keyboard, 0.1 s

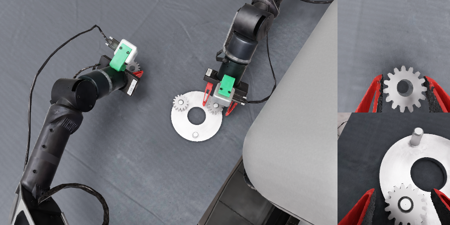R 126 746 172, -26 72 -64, -92 1 38, 57. L -96 728 264, 39 77 51, 82 -3 -57, 42. Camera 784, 0 98 20, 100 0 0

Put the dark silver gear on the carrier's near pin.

R> d6 r15 w9 L> d17 r8 s19 x11
